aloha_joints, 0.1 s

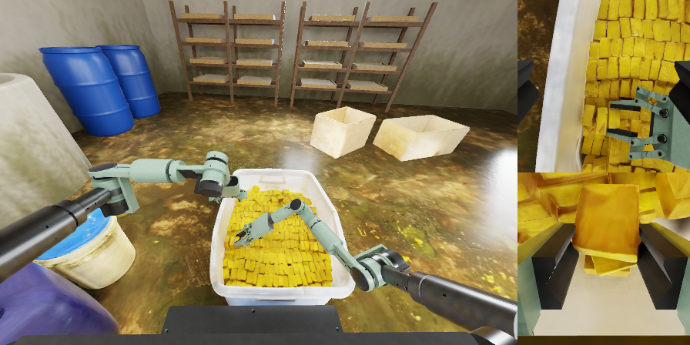R joints 137 -100 -89 -38 52 72 106, 567 74 269, -5 75 -66, -99 6 15, 35. L joints 13 83 -16 -93 -51 98 -98, 624 105 473, 42 2 -91, 8 -100 1, 74. Torso joints 159. Base. Camera 102 -2 1027, 79 -2 -61, -1 -100 2
[0.226, 1.441, -0.284, -1.625, -0.896, 1.704, -1.711, 0.98, 2.391, -1.737, -1.556, -0.656, 0.911, 1.263, 1.844, 0.46, 0.159, 0.000, 0.000, 0.000]

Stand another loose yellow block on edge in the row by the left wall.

[0.226, 1.441, -0.284, -1.625, -0.896, 1.704, -1.711, 1.00, 2.399, -1.722, -1.614, -0.648, 0.962, 1.246, 1.856, 0.63, 0.159, 0.000, 0.000, 0.000]
